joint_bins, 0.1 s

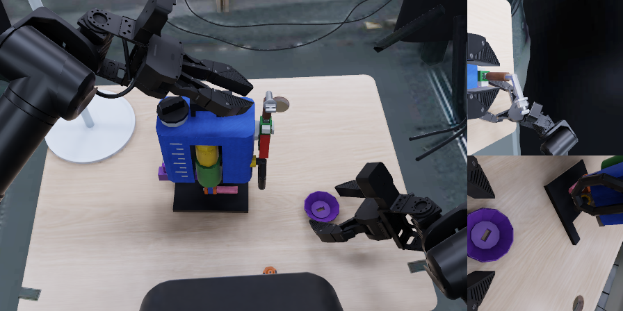R joints 10 -45 2 -124 -23 48 34, 439 -210 24, 47 53 -71, 75 -66 0, 94. L joints -70 31 -49 -88 37 41 -67, 506 -41 313, -6 -87 -49, -100 7 0, 29. Camera 19 0 906, 54 -3 -84, -5 -100 0

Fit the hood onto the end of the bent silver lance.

126 129 130 130 129 127 128 224 128 128 128 128 128 128 128 71
